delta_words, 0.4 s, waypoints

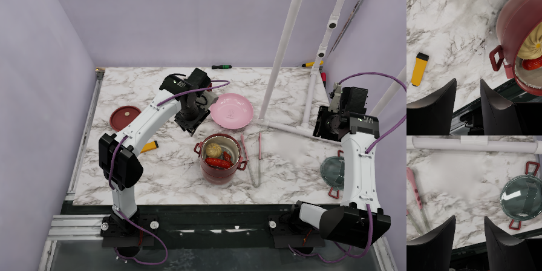R 415 749 433, 13 83 54, 97 -1 -23, 39. L -41 780 461, 17 97 18, 75 -1 -66, 31. Camera 972, 1 87 49, 100 -1 0

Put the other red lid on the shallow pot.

R right 0 tipaway 0 close 1 L left 133 down 44 away 104 tipaway 4 ccw 25 tipright 1 open 1
